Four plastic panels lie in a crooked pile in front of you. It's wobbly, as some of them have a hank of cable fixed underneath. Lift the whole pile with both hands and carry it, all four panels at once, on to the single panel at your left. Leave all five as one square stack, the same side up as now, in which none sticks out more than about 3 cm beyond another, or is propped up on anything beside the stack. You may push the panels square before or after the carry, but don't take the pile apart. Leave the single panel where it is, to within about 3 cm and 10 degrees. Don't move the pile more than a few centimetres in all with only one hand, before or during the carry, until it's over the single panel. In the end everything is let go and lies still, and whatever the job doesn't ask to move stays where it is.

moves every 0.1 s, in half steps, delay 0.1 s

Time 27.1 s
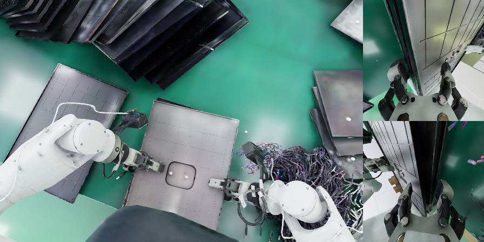C575 R522740268429567522564574480062e594682182 L477741281557581484577441478086e380685242

R478484499502496505490 L517486490498504495490
R477484497502498505490 L517486490499502494490
R477484497502498505490 L517488490499502494490
R477484497503496507490 L517486488499504494490
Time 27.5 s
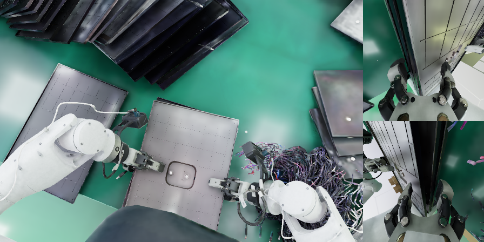C575 R522740268429567523564574480062e594682182 L477741281557581484578441478085e380685243

R477484497503496507490 L517486488498504495490
R477484497502496505490 L517486490498504495490
R478484499502496505490 L519486489499502494490
R478484499502496505490 L519486489499502494490
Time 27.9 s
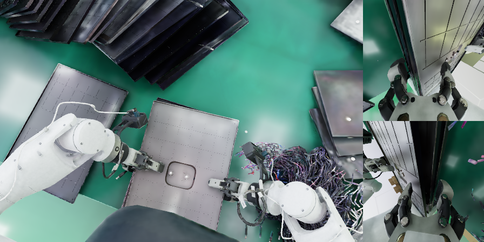C575 R522741268429567523564574480062e594682182 L477741281557581484578441478085e380684243

R478484499502496505490 L519486489499502494490
R478484499502496505490 L519486489499504494490
R478484499503496507490 L519486489499504494490
R468484502503496507490 L508486494499504494490
R457484507502496505490 L497486499499504494490
